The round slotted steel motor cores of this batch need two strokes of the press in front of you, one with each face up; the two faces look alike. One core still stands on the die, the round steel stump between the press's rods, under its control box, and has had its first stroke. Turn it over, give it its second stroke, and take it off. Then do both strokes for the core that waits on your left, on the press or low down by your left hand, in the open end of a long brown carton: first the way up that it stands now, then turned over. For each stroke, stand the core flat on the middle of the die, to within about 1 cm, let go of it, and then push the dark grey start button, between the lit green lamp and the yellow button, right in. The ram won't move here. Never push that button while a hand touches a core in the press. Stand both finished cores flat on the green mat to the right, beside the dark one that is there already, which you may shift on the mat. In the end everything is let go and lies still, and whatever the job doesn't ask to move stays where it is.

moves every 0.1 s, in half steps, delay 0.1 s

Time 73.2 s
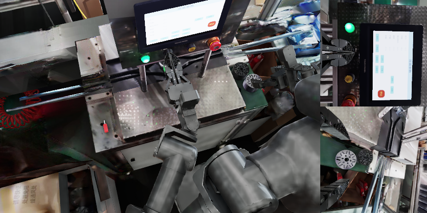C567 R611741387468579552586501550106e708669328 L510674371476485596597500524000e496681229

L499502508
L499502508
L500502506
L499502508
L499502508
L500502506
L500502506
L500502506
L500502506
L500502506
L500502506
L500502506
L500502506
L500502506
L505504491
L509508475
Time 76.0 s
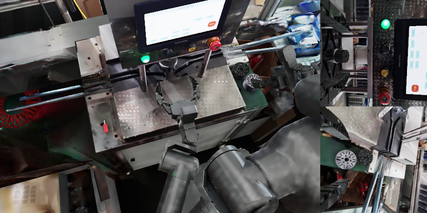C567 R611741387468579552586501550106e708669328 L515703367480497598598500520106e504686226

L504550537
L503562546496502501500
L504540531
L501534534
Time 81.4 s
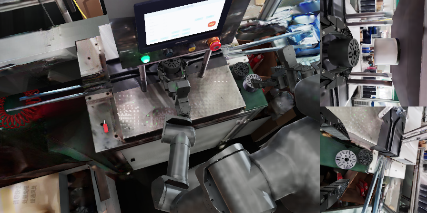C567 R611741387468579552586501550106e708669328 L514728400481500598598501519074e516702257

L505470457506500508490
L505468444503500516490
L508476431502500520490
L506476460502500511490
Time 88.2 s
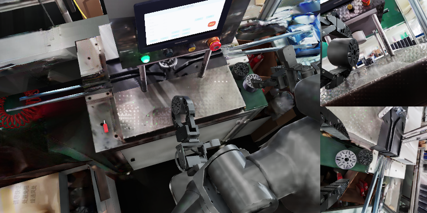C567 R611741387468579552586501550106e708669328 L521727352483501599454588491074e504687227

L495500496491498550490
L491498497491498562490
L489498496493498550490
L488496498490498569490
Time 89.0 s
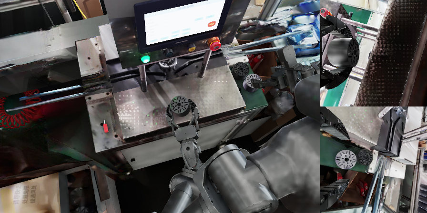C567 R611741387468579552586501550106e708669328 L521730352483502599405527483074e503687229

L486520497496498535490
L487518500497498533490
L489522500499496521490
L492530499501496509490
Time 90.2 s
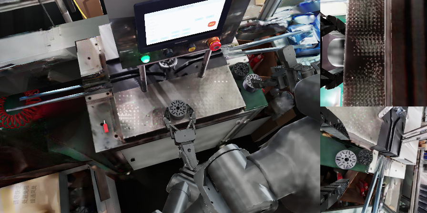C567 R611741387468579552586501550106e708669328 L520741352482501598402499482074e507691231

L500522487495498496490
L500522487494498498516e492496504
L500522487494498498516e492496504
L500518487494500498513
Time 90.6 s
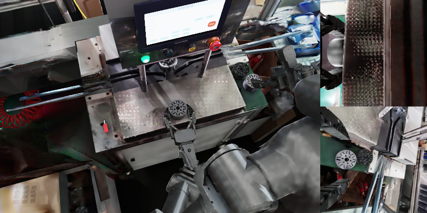C567 R611741387468579552586501550106e708669328 L520741352482501598402500482075e507691232

L498512489497498497506
L500510489
L500512489
L498512489
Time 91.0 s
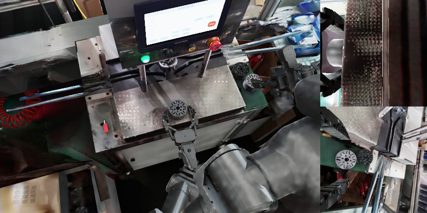C567 R611741387468579552586501550106e708669328 L520742352482502598402500482089e505690232

L498512489
L499510491484498497500
L501506492469498493500
L505496493465500490500
L506494494465500490500
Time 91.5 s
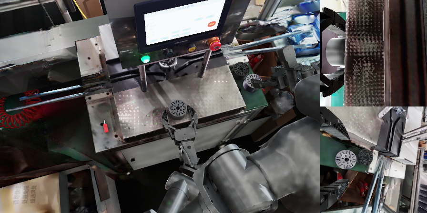C567 R611741387468579552586501550106e708669328 L520743352482516597402499482089e500685231

L502496494465498492500
L501492496465498492500
L499496497469498491500
L497498497471498492500
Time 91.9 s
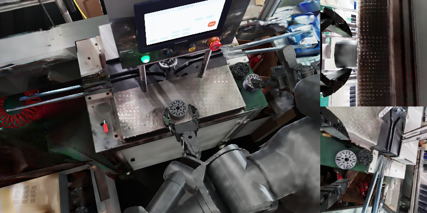C567 R611741387468579552586501550106e708669328 L521742352484541590402500482089e490676231

L495504496482498496500
L494500500
L494512492
L494512492
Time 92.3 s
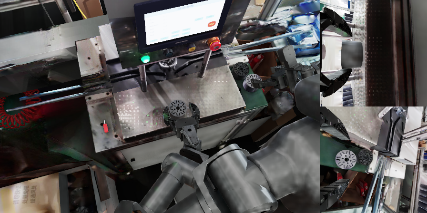C567 R611741387468579552586501550106e708669328 L521741352485549586402501482089e487673233

L494512492
L494512492
L494512492
L494512492
L496510492
L500508494
L499506496
hold
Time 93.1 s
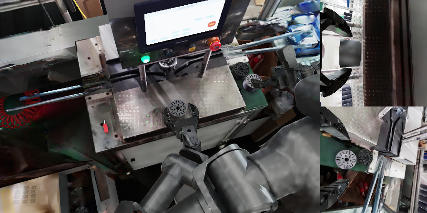C567 R611741387468579552586501550106e708669328 L520742352484550585402501481089e487673233

hold
hold
L501502498498500499472
L501502498498500499472
L502498501500500500477
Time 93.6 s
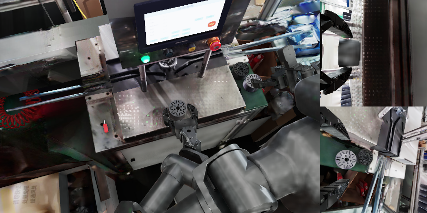C567 R611741387468579552586501550106e708669328 L520742351484551585402501481084e487673233

L501498503502500501488
L501498503502500501488
L502498501500500500487
L500464506504500501490
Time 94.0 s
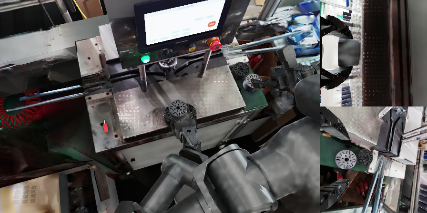C567 R611741387468579552586501550106e708669328 L520742351484551585402501481074e486673233

L500432511506500500490
L497406545510502501490
L495396575510502501490
L488418589510500501490
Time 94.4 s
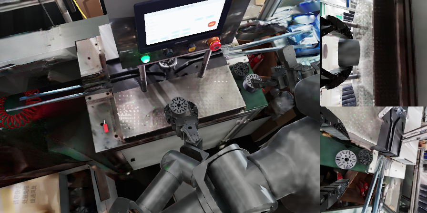C567 R611741387468579552586501550106e708669328 L520734353484552584402500482074e484671235

L486440593510500501490
L485460590508500501490
L487464567508498501490
L486466569508498501490
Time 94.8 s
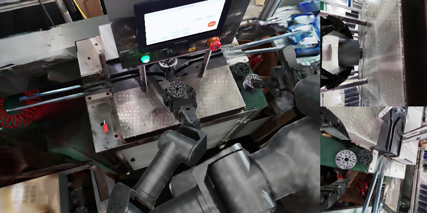C567 R611741387468579552586501550106e708669328 L519728367485551585402500482074e485676243

L485476578
L483474590508498501490
L489474566506500500490e519530543
L490478564
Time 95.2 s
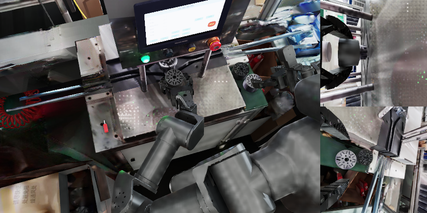C567 R611741387468579552586501550106e708669328 L517727380484551585402500482074e488682252

L483480577506498500490
L479476590508496501490
L487478566508498503490
L488482564506500502490
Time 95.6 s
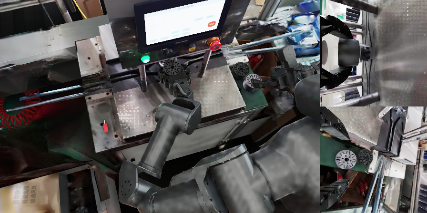C567 R611741387468579552586501550106e708669328 L514728392484551585402500481074e492687261

L485484573
L483480579506500500490
L486476557508498501490
L490480545506498500490
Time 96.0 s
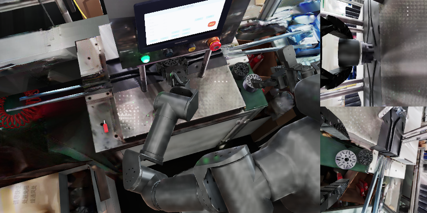C567 R611741387468579552586501550106e708669328 L513730402485551585402500482074e494689270

L493482544
L490476545506500500490
L492474533506500502490
L495480520506500502490
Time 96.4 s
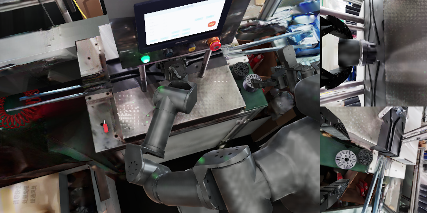C567 R611741387468579552586501550106e708669328 L511730409484551585402500482074e496689275

L499486515506500500490
L499488510
L499490508
L499490508503500499490
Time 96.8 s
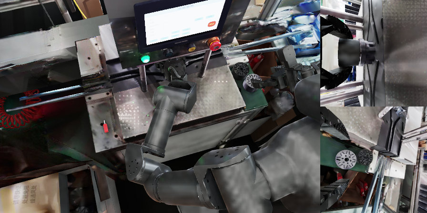C567 R611741387468579552586501550106e708669328 L511732409484551585402500482074e496689276

L499490508
L500494506500498500490
L499498504
hold
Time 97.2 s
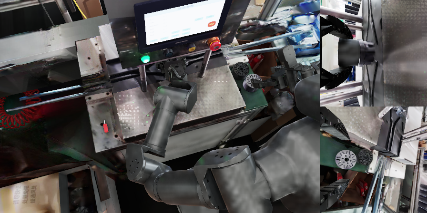C567 R611741387468579552586501550106e708669328 L511732410484551585402500481074e496690276

hold
L499498502
L499498502
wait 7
L497498501500500500516
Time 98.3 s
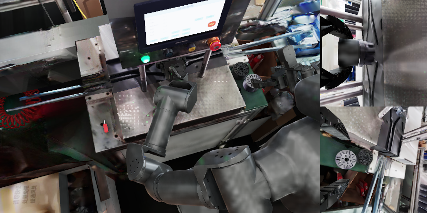C567 R611741387468579552586501550106e708669328 L511732410484551585402500481074e497690276

L497498501500500500516
L500498500500500500513
L500500500500500500506
hold
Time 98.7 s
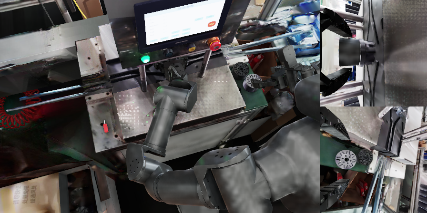C567 R611741387468579552586501550106e708669328 L511732410484550585402500481088e497690276

hold
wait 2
L504498482500502500517
L508496467500502500517
L509494444498500499514
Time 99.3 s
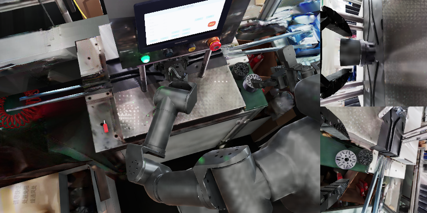C567 R611741387468579552586501550106e708669328 L511732408484550585402500482095e496690274

L513492433501500498506
L513492439
L511484440503498497460
L509470438508496496460
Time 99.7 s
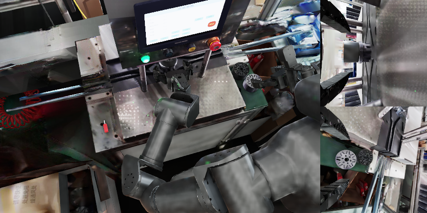C567 R611741387468579552586501550106e708669328 L513730398484550585402500482106e493689265

L509466433510498495460
L510482455508500496460
L503462448515496495460
L503434431525492490460
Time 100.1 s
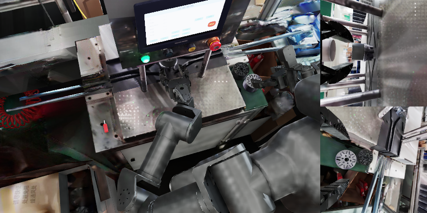C567 R611741387468579552586501550106e708669328 L514723386484543589402506479053e490684252

L505424415528492487460
L507426413528494487468
L505426421529494485481
L504426429529494483495
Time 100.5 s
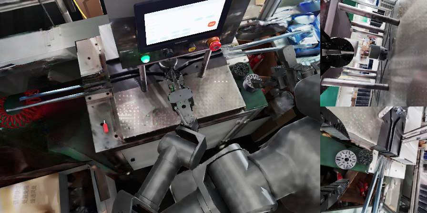C567 R611741387468579552586501550106e708669328 L514706371481524595405519477003e488677236

L500430453528494480500e513480452
L498436476527496478500e521500465
L491438495528496474500
L489440507528498474500
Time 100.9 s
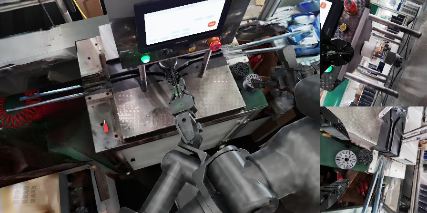C567 R611741387468579552586501550106e708669328 L514691364480506598410538479000e490673228

L487442512526496475500
L487442512526496475500
L490450511522498480500
L493464508516498484500
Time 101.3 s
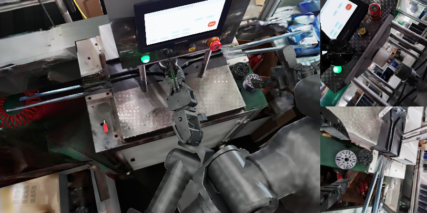C567 R611741387468579552586501550106e708669328 L512678366478491597418556487000e495679227

L498484506519506445500
L501498503525514405500
L503502499525514392500e551532486
L505500498525514392500e549524481
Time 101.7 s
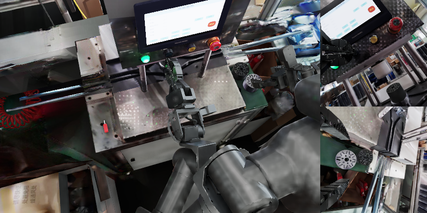C567 R611741387468579552586501550106e708669328 L511675367478487597453588502000e500684227

L501496496525514392500
L499494497525514392500
L501492498528514391500
L499492497529514389500e572518470
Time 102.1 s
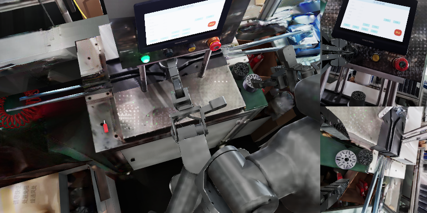C567 R611741387468579552586501550106e708669328 L511676367477487597520596517000e507687224

L495492496529514387500e588524474
L487492493528512391500
L487498495525512392500
L491500497525512392500
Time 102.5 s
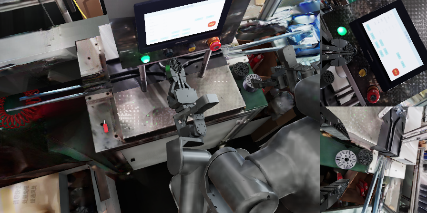C567 R611741387468579552586501550106e708669328 L512675367478487597590537525000e525692220

L494498498515506440500
L494500498505500485500
hold
hold
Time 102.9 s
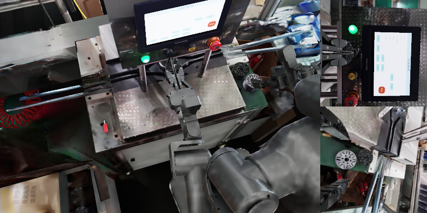C567 R611741387468579552586501550106e708669328 L511675366477486596597500524000e535694221

hold
hold
L499498510
L497498516
L498496518
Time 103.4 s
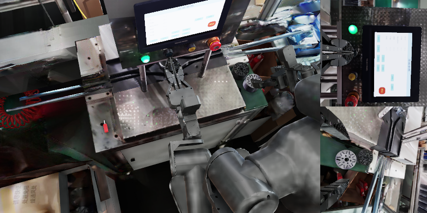C567 R611741387468579552586501550106e708669328 L511675367477486596597500524000e535695221

L500498517e469504515
L501498515e466502513
L504498514
L502498511
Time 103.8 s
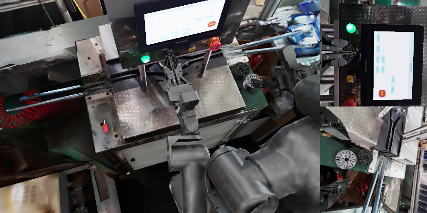C567 R611741387468579552586501550106e708669328 L510675370476486596597500524000e530696224

L501498509
L501498509
L502498507
L502498507e487500506
L502498507e487500506
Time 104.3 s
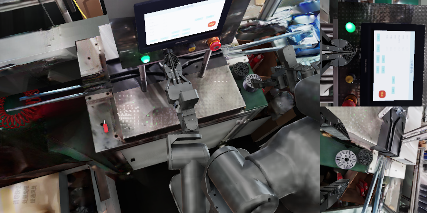C567 R611741387468579552586501550106e708669328 L510675371476486596597500524000e530696225

L502498507
L502498507
L502498507
L502498507
L502498507
L502498507
L502498507
L502498507
L502498507
L502498507
L505500491
L509502475
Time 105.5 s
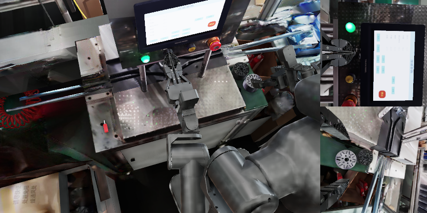C567 R611741387468579552586501550106e708669328 L510675371476486596597500524000e529696225

L517526459496502499540
L518548455492502499540
L513542469492502499540
L510552491490502499540
